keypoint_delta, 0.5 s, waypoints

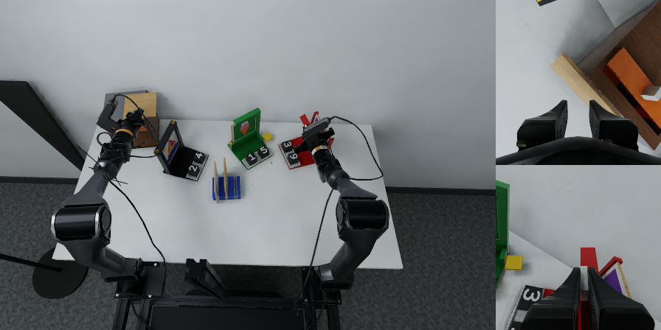R 223 827 589, -15 34 93, 85 -43 29, 8. L -377 772 596, -9 44 90, -62 68 -39, 24. Camera 1001, 1 88 47, 100 -1 0

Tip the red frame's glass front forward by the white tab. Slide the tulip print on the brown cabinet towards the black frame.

R462527484528488510510487504 L508570477580438532530419508
